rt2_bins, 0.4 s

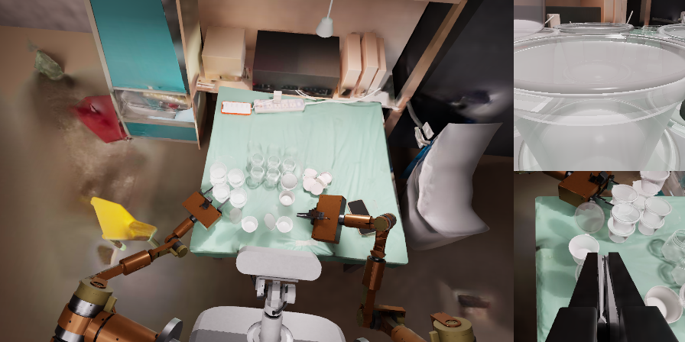R 423 -101 272, 19 82 -54, 98 -15 11, 0. L 557 225 62, 79 -61 -3, -61 -80 0, 76. Camera 26 39 1441, 43 3 -90, 10 -100 2

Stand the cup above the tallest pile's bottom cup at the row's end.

0 128 128 128 128 128 128 255 128 129 129 127 128 130 46
